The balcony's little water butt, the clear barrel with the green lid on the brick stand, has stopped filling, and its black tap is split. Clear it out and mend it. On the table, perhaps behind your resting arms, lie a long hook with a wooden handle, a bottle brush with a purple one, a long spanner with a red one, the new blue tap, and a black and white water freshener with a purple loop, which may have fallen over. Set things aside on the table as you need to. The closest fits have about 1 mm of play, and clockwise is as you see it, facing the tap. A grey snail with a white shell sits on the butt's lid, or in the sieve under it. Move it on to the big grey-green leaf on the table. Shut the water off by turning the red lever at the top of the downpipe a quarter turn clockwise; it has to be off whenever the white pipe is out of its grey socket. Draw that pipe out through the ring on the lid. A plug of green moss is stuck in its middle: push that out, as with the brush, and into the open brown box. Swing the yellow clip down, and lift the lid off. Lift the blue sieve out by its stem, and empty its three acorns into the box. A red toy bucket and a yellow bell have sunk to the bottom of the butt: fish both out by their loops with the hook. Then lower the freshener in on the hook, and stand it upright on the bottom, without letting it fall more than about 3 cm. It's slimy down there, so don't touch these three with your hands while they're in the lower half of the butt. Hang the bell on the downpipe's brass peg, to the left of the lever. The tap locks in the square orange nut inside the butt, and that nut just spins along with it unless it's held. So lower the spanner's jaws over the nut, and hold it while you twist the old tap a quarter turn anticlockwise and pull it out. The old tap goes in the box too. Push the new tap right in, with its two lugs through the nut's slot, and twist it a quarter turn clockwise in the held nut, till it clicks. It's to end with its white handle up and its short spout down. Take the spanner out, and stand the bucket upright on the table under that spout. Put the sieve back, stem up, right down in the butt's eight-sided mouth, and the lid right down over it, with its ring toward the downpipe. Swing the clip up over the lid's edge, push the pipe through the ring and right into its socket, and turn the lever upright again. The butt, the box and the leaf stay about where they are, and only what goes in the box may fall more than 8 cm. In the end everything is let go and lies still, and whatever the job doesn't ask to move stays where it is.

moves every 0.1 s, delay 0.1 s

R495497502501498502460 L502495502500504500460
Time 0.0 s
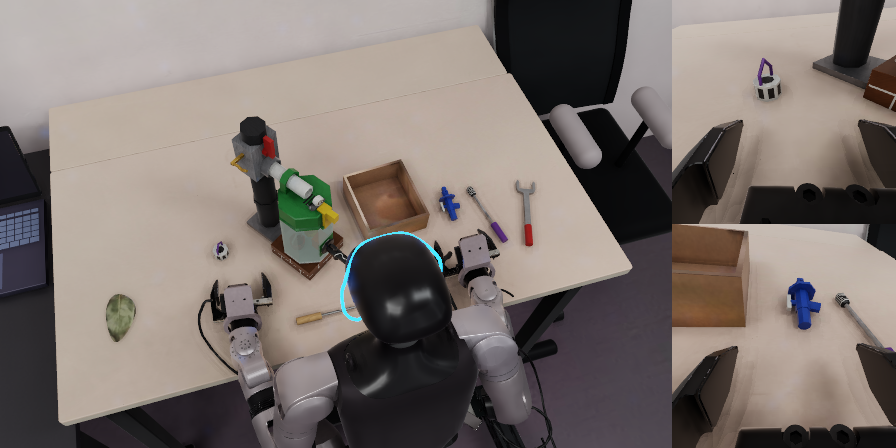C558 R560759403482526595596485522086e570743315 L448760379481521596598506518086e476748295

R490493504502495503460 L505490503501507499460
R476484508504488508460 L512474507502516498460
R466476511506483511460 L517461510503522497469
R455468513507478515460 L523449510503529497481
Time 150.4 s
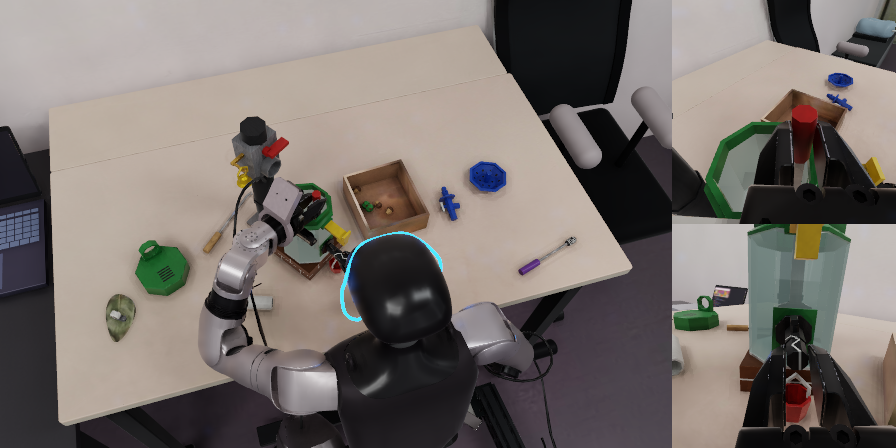C558 R499748385422483561563488577014e573742336 L490712396560526575578500437015e450725331

R499498500515501483490
R499499501516500484490
R499499501517500485490
R499500501518500485490
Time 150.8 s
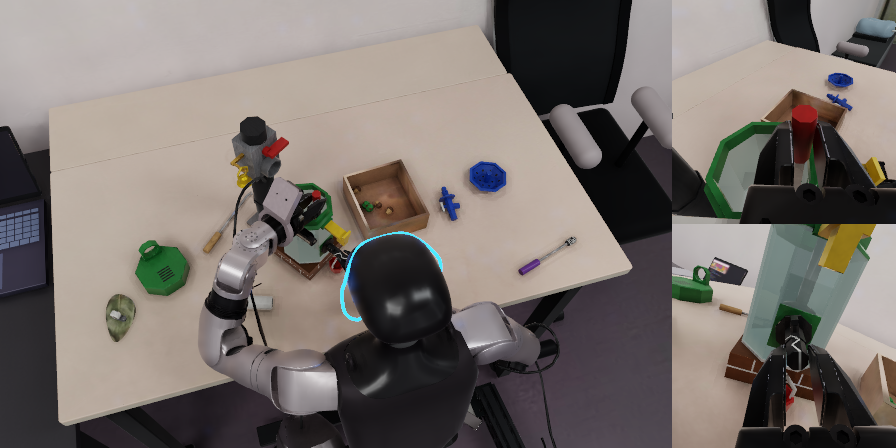C558 R499747385420488559558462572014e575741338 L490712396560526575578500437015e450725331

R499500501518501485490
R499500501518501485490
R499500501518501485490
R500500502518500484490
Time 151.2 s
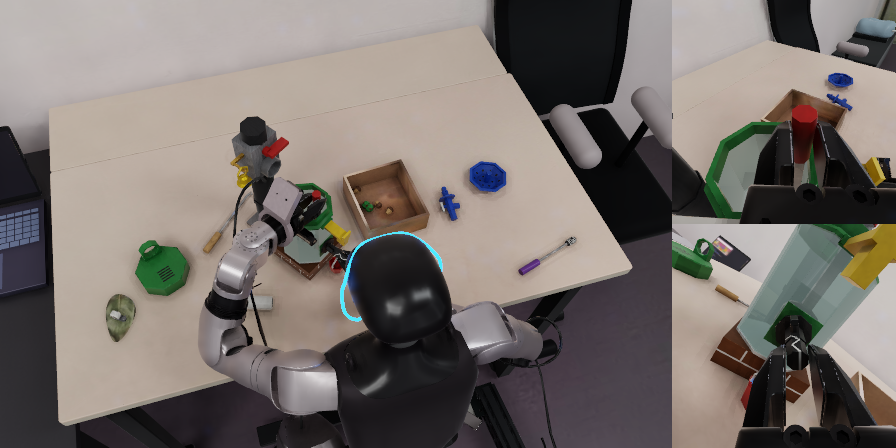C558 R499747385418489557550439561014e576739339 L490712396560526575578500437015e450725331

R500500502518500484490
R500500502518501485490e501498502
R500500502518501485490e500499501
R500500502518501485490
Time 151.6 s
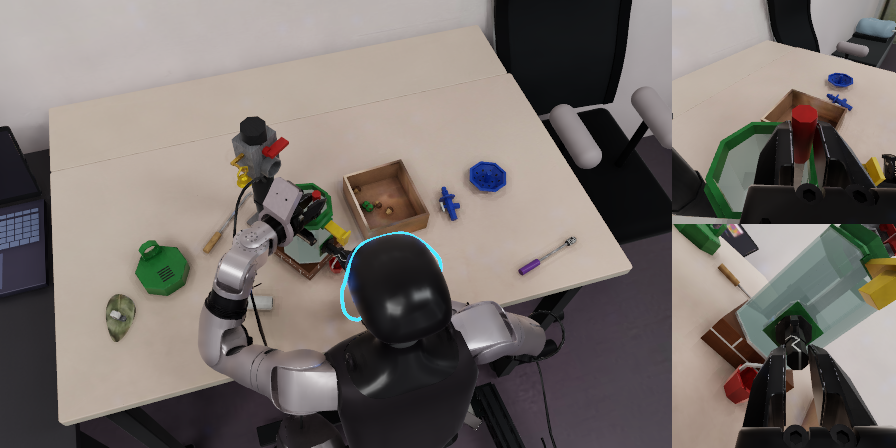C558 R499747384417492555538420546014e577738341 L490712396560526575578500437015e450725331

R500499502518501485490
R500499502519501485490
R500499502519501485490
R500500503518500485490
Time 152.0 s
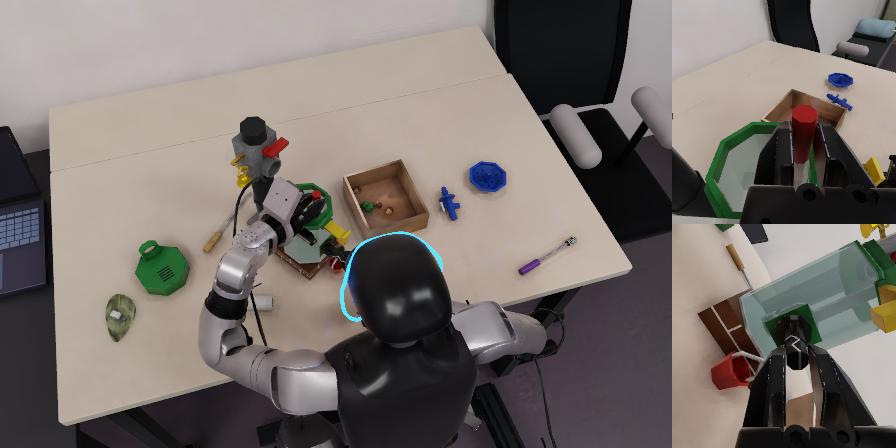C558 R499748384416496554522406527014e578738341 L490712396560526575578500437015e450725331

R500500503518500485490
R500499503518501485490
R501499503517501486490
R501498503513501490490
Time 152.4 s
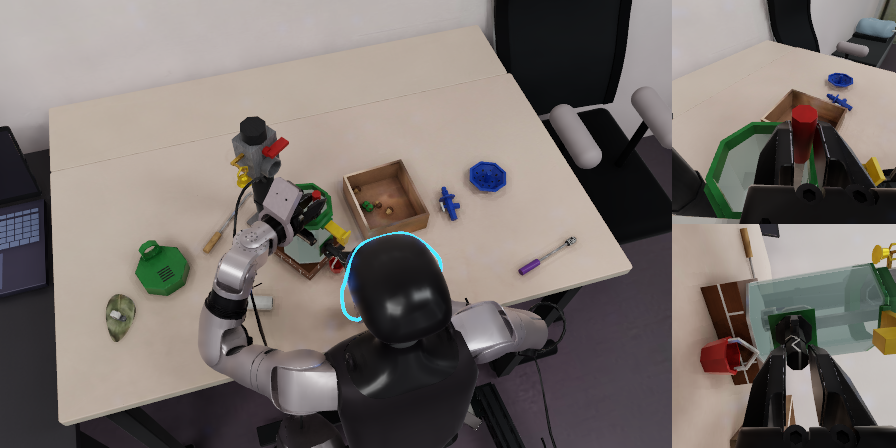C558 R499748384415499553506400507014e578737343 L490712396560526575578500437015e450725331

R501498503509501493490
R501499503505501496490
R500499503503501498490
R503499501
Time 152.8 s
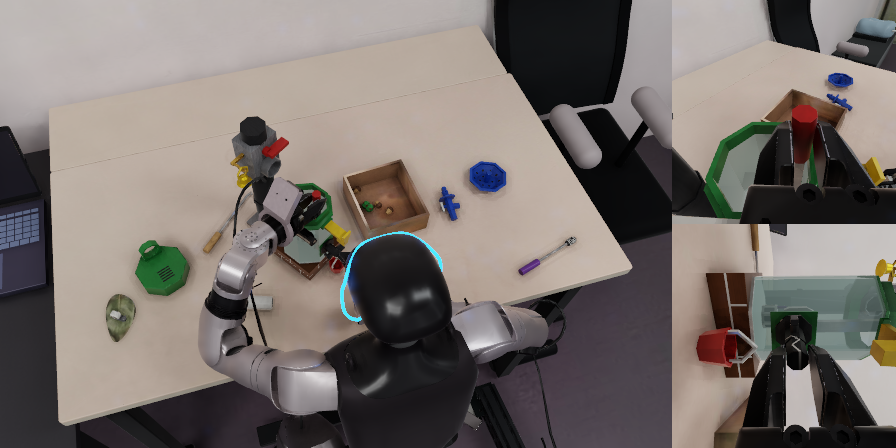C558 R499748384415501553498400498014e578736343 L490712396560526575578500437015e450725331

R506499499
R508499496
R509499495500500500490
R510499495
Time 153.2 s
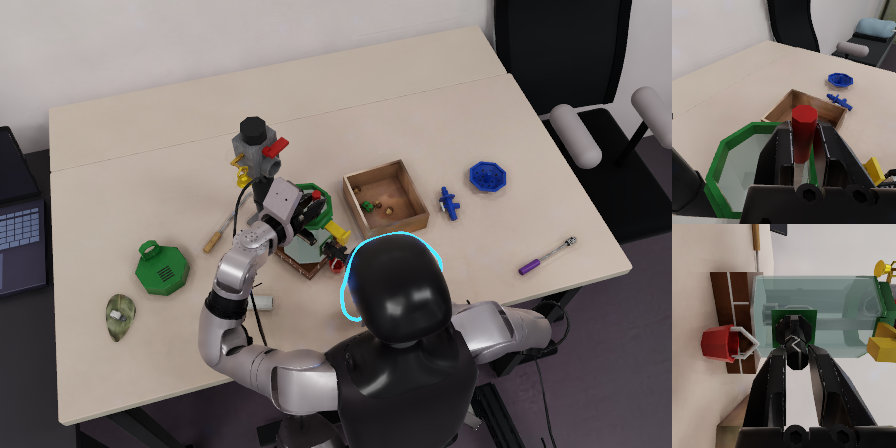C558 R500748383415501553498400498013e580736342 L490712396560526575578500437015e450725331

R510498495
R507498497
R506498498
R506498498
